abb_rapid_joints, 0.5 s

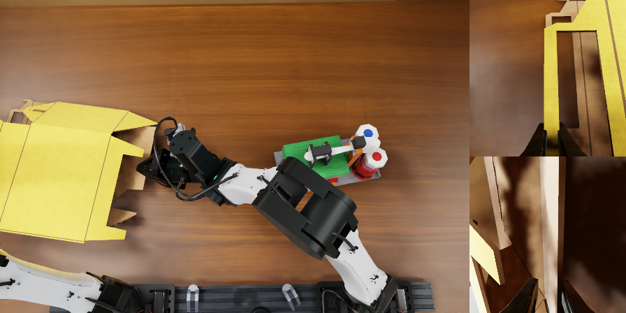R joints 51 129 69 29 -24 75, 287 229 38, 15 86 -48, -9 -47 -88, 17. L joints 67 120 85 -40 41 69, 284 601 82, 69 -10 -72, -15 -99 0, 9. Camera 28 21 917, 31 0 -95, -1 -100 0
T_ROB_R: MoveAbsJ [51.3,129.4,68.7,29.5,-24.2,74.9], vmax, fine, tool0;
T_ROB_R: g_MoveTo 16.6;
T_ROB_L: MoveAbsJ [66.6,119.6,84.6,-40.0,41.1,68.7], vmax, fine, tool0;
T_ROB_L: g_MoveTo 9.5;

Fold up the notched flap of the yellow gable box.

T_ROB_R: MoveAbsJ [52.0,129.3,68.6,29.9,-24.6,74.9], vmax, fine, tool0;
T_ROB_R: g_MoveTo 16.1;
T_ROB_L: g_MoveTo 0.0;
